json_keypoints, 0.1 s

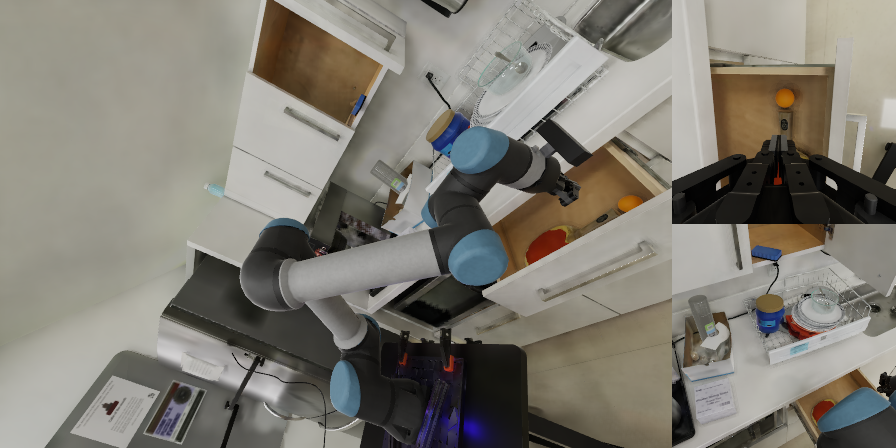R 477 -493 66, 35 11 -93, -90 -25 -36, 1. Camera -5 -777 551, 49 86 -16, 30 -34 -89
{"arm": {"points": [435.0, -506.6, 178.1, 486.2, -490.8, 70.1, 467.1, -496.2, 62.4]}}

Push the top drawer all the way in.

{"arm": {"points": [382.3, -512.9, 179.3, 450.9, -493.7, 82.2, 434.3, -498.3, 71.6]}}
